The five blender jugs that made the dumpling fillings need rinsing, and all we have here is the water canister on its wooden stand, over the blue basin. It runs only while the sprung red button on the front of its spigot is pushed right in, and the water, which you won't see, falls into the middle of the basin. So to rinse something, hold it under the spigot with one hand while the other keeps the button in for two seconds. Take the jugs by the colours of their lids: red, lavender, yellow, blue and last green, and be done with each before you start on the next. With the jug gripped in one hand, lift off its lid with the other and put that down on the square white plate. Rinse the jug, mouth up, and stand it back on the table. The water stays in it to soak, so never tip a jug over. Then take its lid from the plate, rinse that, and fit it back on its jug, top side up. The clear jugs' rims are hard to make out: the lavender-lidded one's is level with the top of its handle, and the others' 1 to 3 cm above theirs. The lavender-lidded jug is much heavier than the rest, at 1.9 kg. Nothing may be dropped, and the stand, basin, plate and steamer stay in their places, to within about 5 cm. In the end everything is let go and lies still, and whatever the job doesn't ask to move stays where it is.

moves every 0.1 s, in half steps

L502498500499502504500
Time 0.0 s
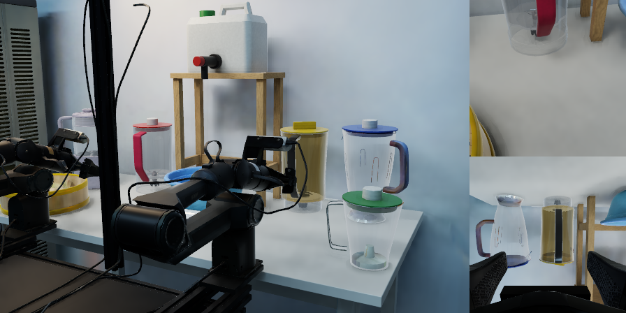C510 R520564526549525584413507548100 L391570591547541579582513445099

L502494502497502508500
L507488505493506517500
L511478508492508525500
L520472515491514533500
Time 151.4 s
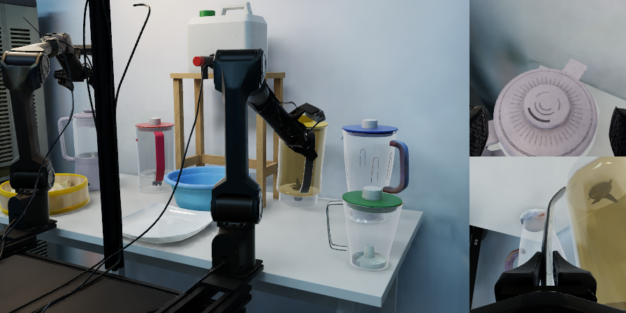C510 R551559569567570525473492596013 L371516657503562578600505493073

R509462506509502497490
R509462506509502495490
R510466504509502495490
R508476501507502497490
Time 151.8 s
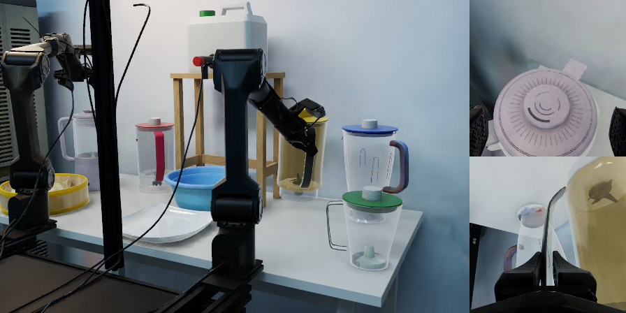C510 R552555570568569527473489596013 L371516657503562578600505493073

R506488501
R504496501
hold
hold
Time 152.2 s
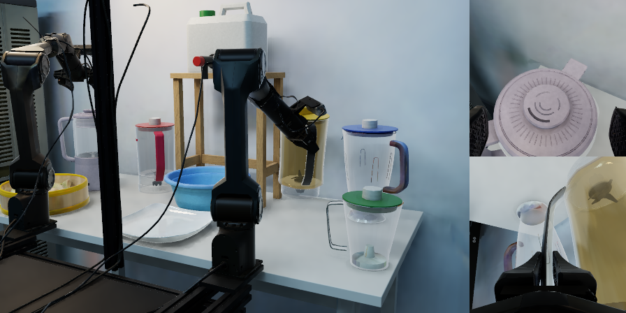C510 R553554570568568527474489596013 L371516657503562578600505493073

hold
hold
R496498497496498499490 L509498495498504502500
R495496493494496499490 L520496489496508501500
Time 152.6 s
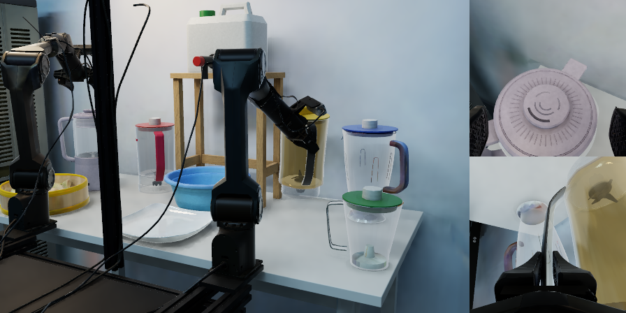C510 R553554569569568527474489596013 L371516657503562578600505493073

R485486479486490496490 L543494472493516503505
R474478470481486493490 L565494460491522503505
R476484474483488495490 L556496468493518503500
R467482466486488500490 L558496465494520501500
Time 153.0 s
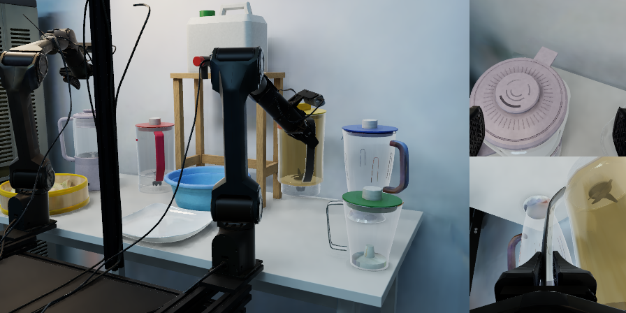C510 R551550565570567526469496595013 L379514652509565575598506483078

R456476457489488502490 L563496459494524501500
R448468445489488502490 L575494451491528503500
R442462446491484503490 L581492446493530503505
R439462450492480501490 L582492444494532501505
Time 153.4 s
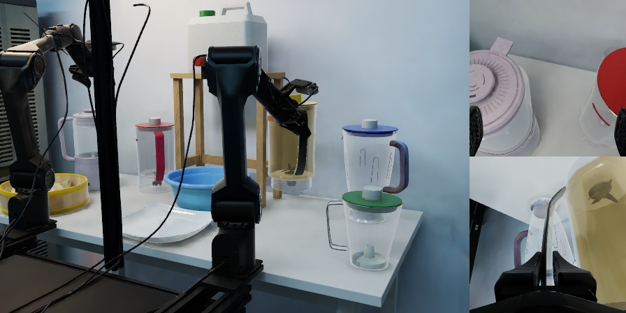C510 R544542557568567528463498593013 L390513645518568571595507469081

R436464456494476501490 L580492444494532501500
R454480472494482501490 L555496460494522501500
R454488483493478503490 L557496460494522501500
R451490488494472501490 L562494455496526499500
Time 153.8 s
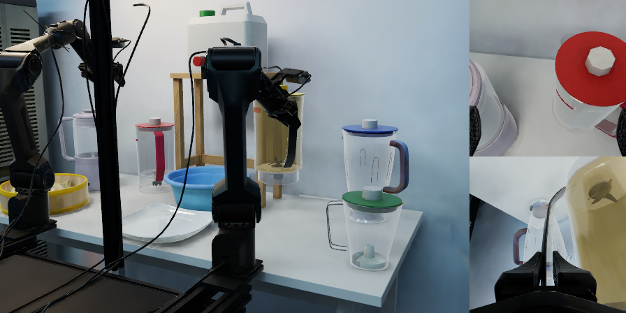C510 R536536552565568534454499589013 L400512638527570566590506456082

R445484489494466501490 L573492445496530499500
R456490495494472501490 L553494458496524499500
R459496502496472501490 L553494458496524499505
R456498507496470499490 L560494453496528499505
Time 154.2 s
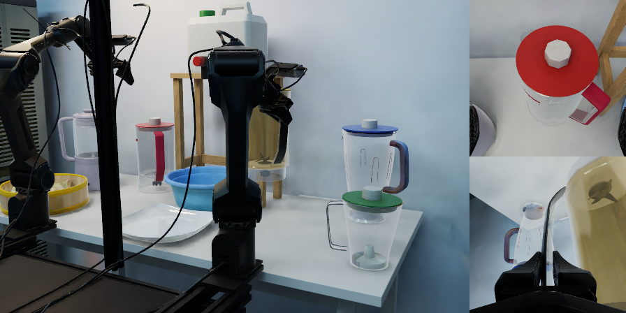C510 R530532550560568542443500582013 L410510632536570561583506445085

R452494511498466500490 L572492442496532497500
R447498514498462500490 L574490439496534497500
R447502518498460502490 L575490437496534497500
R446502522498458500490 L572492439496534497500
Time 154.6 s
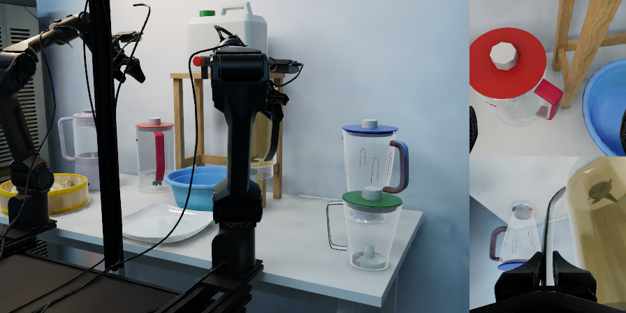C510 R524531549553569550431501572013 L422508623547570553572504431086

R445504526500458500490 L573492437499534496505
R443506526502458500490 L573492437499534496505
R445508526502460502490 L570492438499534496500
R448510524502464502490 L569490436499534496500
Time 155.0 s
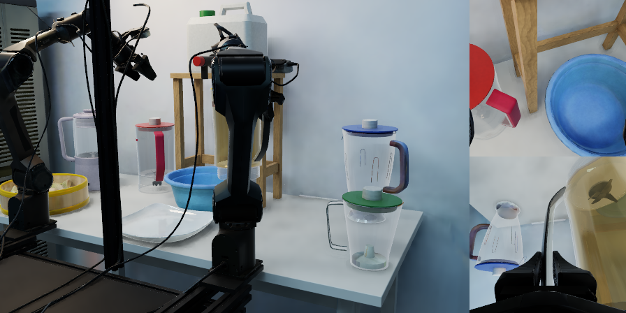C510 R518531551543569558419502559013 L433506613558569544558503419091

R452508525502466500490 L569492436497534495500
R456508523502470500490 L568496438497534495500
R460508522502474502490 L570500438496534497500
R464506521504478503490 L571500436496534497500
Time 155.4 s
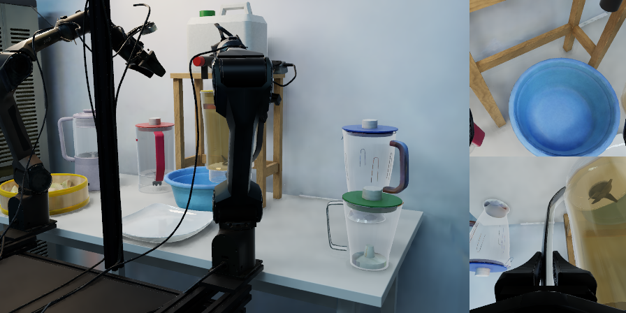C510 R514532551537569562413503549013 L444504603567567532543501410091

R469506519504482503490 L568500438496534497500
R475504518504486503490 L569500436496534497500
R477504517504488503490 L569500434496534497500
R477504517503490505490 L567500434496534497500
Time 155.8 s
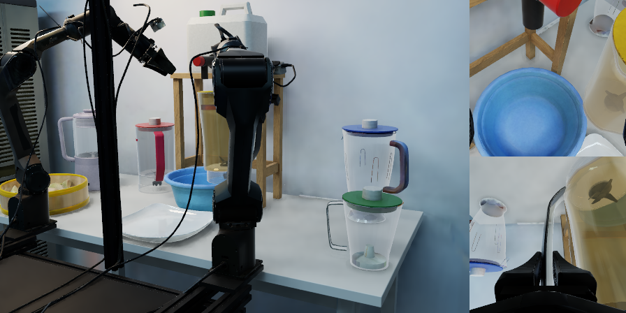C510 R513532552536569563412504547013 L455502592574565520526500403091

R477504517503490505490 L569500436497534495500
R477504517503490505490 L571500434499534494500
R481504515503492505490 L573500435499532492500
R488504510502494502490 L576498439502532490500
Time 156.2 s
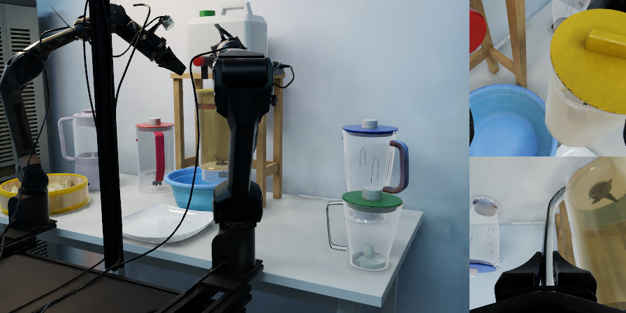C510 R510532553532568565410501544013 L465501582578563506507500400091

R495504505 L577494445504528488500
R500504502 L573496451504526488500
L559498463504520490500
L549500471502516490500
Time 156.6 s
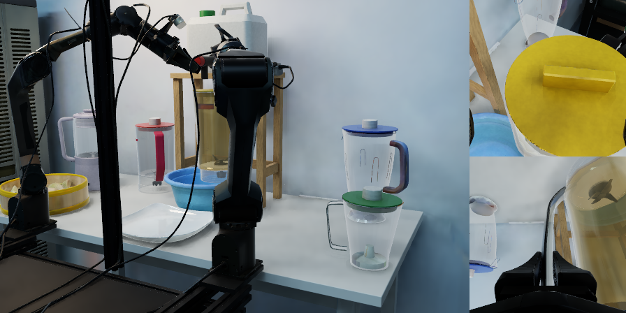C510 R510532554531568566409501542013 L476501575581558496494502400091

L544500475502512490500
L542500478501512492500
L537500482501510492500
L533502485501508494500
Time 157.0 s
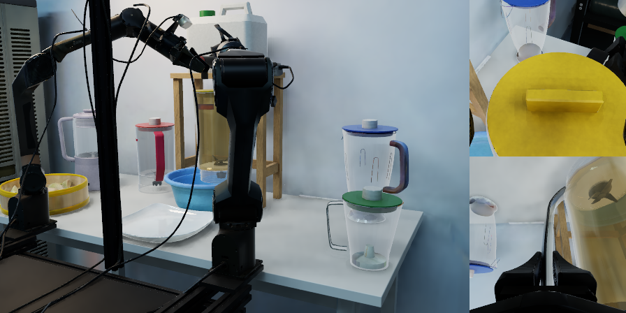C510 R510532554531569566409501542013 L481500572583555493488504401091

L529502484501506496500
L528502486501506496500
L526504488501506496500
L526504488501506496500
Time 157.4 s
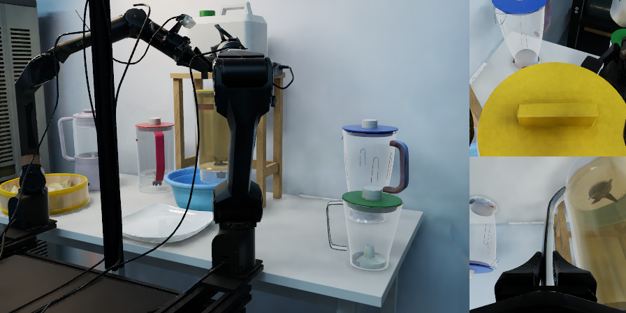C510 R510532554531569566409501542013 L484500570584554491486506401091

L524504490499506496500
L517504493
L513504494
L511504496
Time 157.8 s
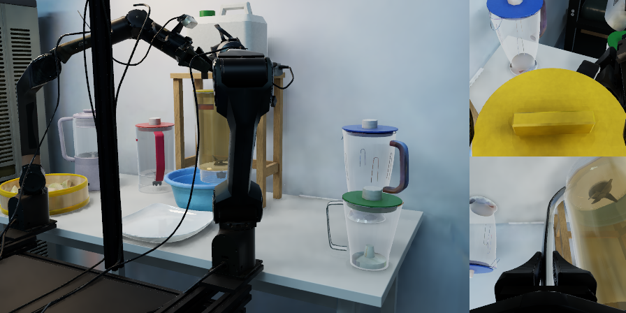C510 R510532554531569566409501542013 L485500569584553489484506402091

L511504498
L511506498
L509504497
L507504497
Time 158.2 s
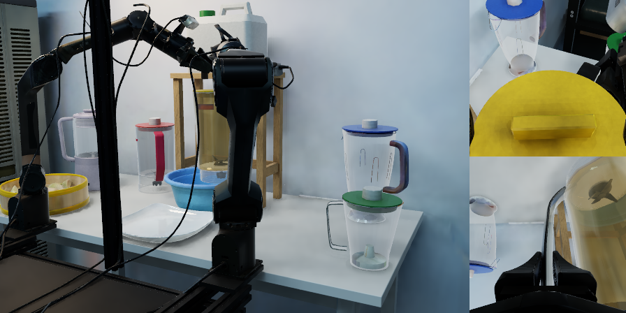C510 R510532554531569566409501542013 L486500569584552489484506402091

L502502498
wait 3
L504508501
L506514499
L513528496
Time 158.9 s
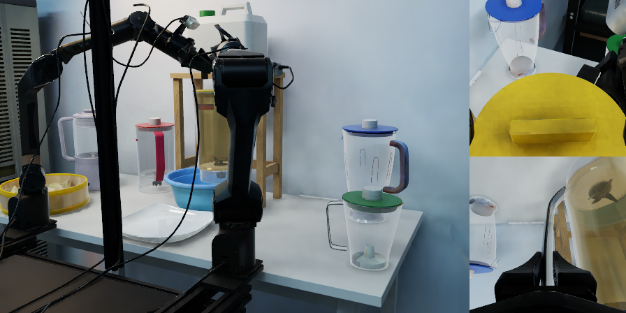C510 R510532554531569566409501542013 L487501569585552489484506402091

L517540495
L521546493
L523544494
L521536495
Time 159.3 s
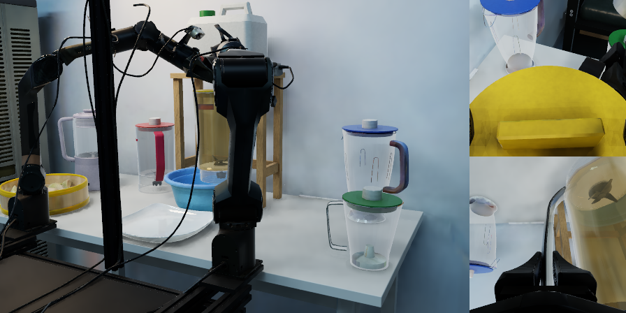C510 R510532554531569566409501542013 L490507567585552489483506402091

L517526497
L509516497
L504510499
L500508500
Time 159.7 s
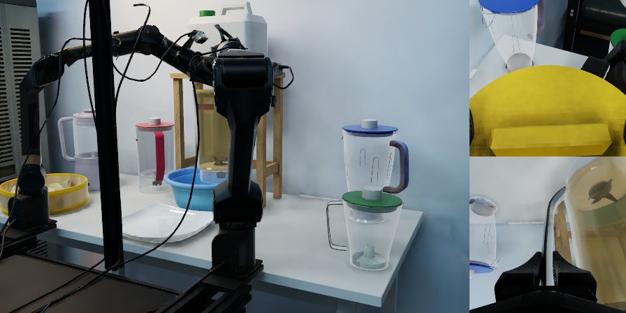C510 R510532554531569566409501542013 L492509567585552489483506402091

L500506500
L500508500
L500508500499498504489
L498506500500500502489
